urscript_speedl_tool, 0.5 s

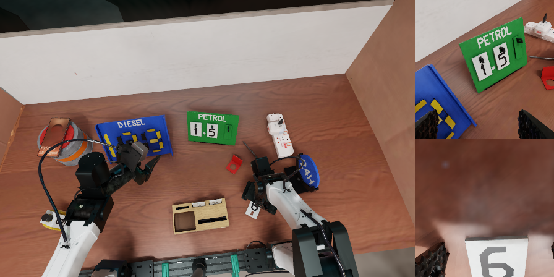R 173 863 163, 0 100 0, 88 0 -47, 80. L -190 632 269, 57 37 73, 77 8 -64, 58. Camera 878, -2 89 45, 100 2 0

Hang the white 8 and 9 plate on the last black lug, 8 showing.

speedl(in_tool([-0.001, 0.001, 0.000, 0.00, -0.01, 0.00]), a=5) # right
rq_move(148) # right
speedl(in_tool([0.000, 0.000, 0.000, 0.00, 0.00, 0.00]), a=5) # left
rq_move(100) # left
